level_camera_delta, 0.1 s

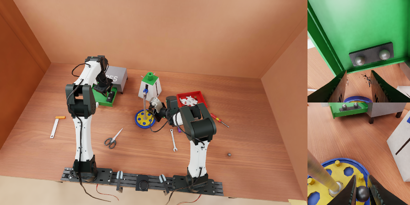R -5 867 520, -76 48 44, 50 0 86, 17. L -263 824 607, 4 100 -4, 46 2 89, 32. Camera 920, 2 83 55, 100 -2 0

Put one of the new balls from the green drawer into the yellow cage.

R493519499498501500485 L500500500500500500501
